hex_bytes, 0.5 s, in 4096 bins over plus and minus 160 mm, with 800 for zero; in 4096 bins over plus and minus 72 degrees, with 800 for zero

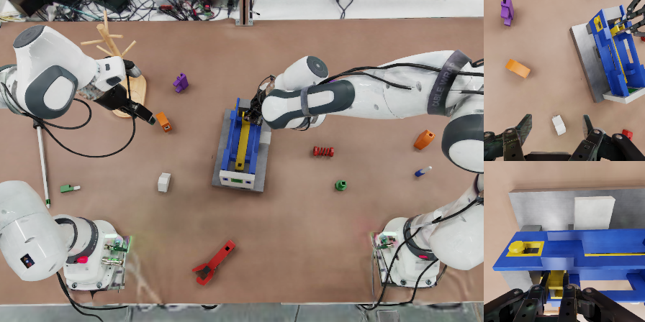R 18 903 500, -49 87 8, -14 1 -99, 19. L -297 768 416, 35 94 0, 83 -31 -46, 70. Camera 1039, 0 94 34, 100 0 0

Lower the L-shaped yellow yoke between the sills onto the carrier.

80A7ED810800800800FFF8008008008008008002E2
